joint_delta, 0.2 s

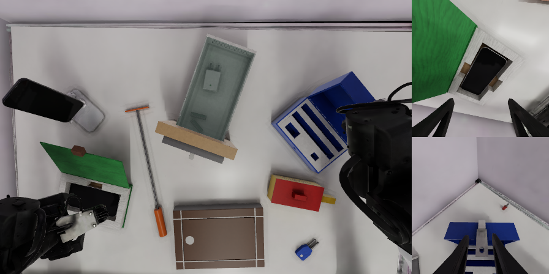R joints 22 142 144 -70 46 60, 549 -309 195, 51 -56 -65, -74 -67 0, 40. L joints -12 100 74 -64 0 62, 308 336 102, 0 0 -100, -96 -27 -1, 88. Camera 537 8 599, -8 2 -100, 0 -100 -2

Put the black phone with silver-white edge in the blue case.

R500500500500500500501 L526497493510545618501
